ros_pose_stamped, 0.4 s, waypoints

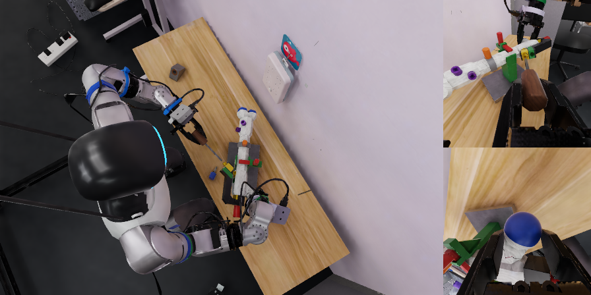R 277 -81 90, 10 33 -94, -60 -74 -32, 45. L 174 128 153, 46 -84 -29, -88 -47 -1, 22. Camera 148 -161 1067, 8 26 -96, 95 -30 0
right_pose: {position: {x: 0.2775, y: -0.0809, z: 0.0899}, orientation: {x: -0.932, y: 0.319, z: 0.005, w: 0.174}}
right_gripper: {position: 0.0453}
left_pose: {position: {x: 0.1744, y: 0.1283, z: 0.1527}, orientation: {x: 0.689, y: -0.416, z: 0.513, w: 0.300}}
left_gripper: {position: 0.0219}

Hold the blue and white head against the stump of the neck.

right_pose: {position: {x: 0.2768, y: -0.0769, z: 0.0909}, orientation: {x: -0.932, y: 0.314, z: 0.008, w: 0.181}}
right_gripper: {position: 0.0000}
left_pose: {position: {x: 0.1777, y: 0.1207, z: 0.1516}, orientation: {x: 0.688, y: -0.418, z: 0.513, w: 0.299}}
left_gripper: {position: 0.0000}
